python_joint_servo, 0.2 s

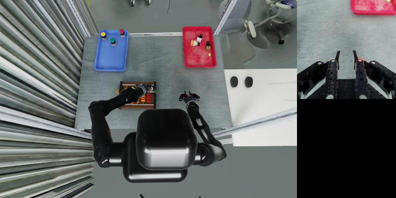R joints 0 -25 22 -117 68 30 57, 402 -233 118, 74 1 -67, 2 -100 0, 29. L joints -54 19 -86 -81 3 39 -14, 481 32 71, 58 -34 -74, 24 94 -24, 0. Camera 8 14 1247, 30 2 -96, 1 -100 -2
right.servo_j([-0.002, -0.437, 0.376, -2.043, 1.195, 0.520, 0.989])
right.gripper.move(0.029)
left.servo_j([-0.947, 0.326, -1.500, -1.418, 0.044, 0.675, -0.242])
left.gripper.move(0.000)

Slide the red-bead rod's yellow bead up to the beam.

left.servo_j([-0.945, 0.321, -1.501, -1.410, 0.044, 0.673, -0.242])
